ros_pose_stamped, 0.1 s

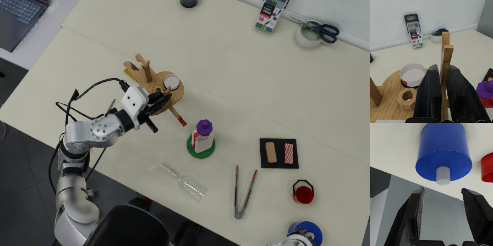R 215 -360 104, 40 -42 -82, 72 70 -1, 39. L 349 111 284, 89 -43 -17, -44 -90 0, 6. Camera 106 -58 940, 29 14 -95, 45 -89 0
right_pose: {position: {x: 0.2149, y: -0.3601, z: 0.1040}, orientation: {x: 0.371, y: 0.878, z: -0.121, w: 0.276}}
right_gripper: {position: 0.0394}
left_pose: {position: {x: 0.3487, y: 0.1113, z: 0.2837}, orientation: {x: 0.744, y: -0.173, z: 0.629, w: 0.144}}
left_gripper: {position: 0.0058}

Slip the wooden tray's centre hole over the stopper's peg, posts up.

right_pose: {position: {x: 0.2149, y: -0.3602, z: 0.1041}, orientation: {x: 0.370, y: 0.878, z: -0.121, w: 0.277}}
right_gripper: {position: 0.0404}
left_pose: {position: {x: 0.3556, y: 0.1040, z: 0.2875}, orientation: {x: 0.746, y: -0.171, z: 0.626, w: 0.147}}
left_gripper: {position: 0.0000}
